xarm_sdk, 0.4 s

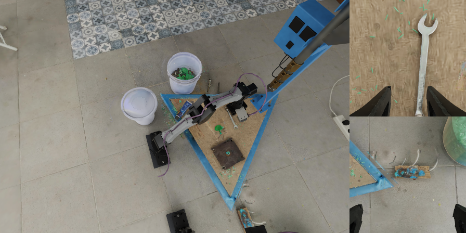R 277 -276 307, 49 -1 -87, -2 -100 0, 90. L 511 288 57, 13 -23 -96, -99 -8 -12, 35. Camera 27 7 1054, 11 35 -93, 96 -30 0
right.set_servo_cartesian([276.5, -276.0, 306.7, -179.8, -29.2, -1.3])
right.set_gripper_position(850)
left.set_servo_cartesian([511.1, 288.0, 57.5, -173.0, -13.9, -86.8])
left.set_gripper_position(330)

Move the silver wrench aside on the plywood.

left.set_servo_cartesian([505.7, 284.6, 49.9, -174.7, -14.9, -87.0])
left.set_gripper_position(319)
